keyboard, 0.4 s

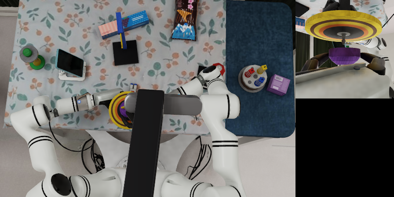R -68 1234 209, -74 49 47, -54 -2 -84, 57, tips -3 65 131, -2 140 138, -12 91 82, -30 90 78, -49 95 76. L -73 1338 210, 68 0 -74, 74 0 68, 19, tips 15 76 132, 18 120 139, 22 87 83, 39 88 76, 57 95 71. Camera 1449, 0 98 20, 100 0 0

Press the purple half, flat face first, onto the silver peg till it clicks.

R> d1 f7 w1 x45 L> x19
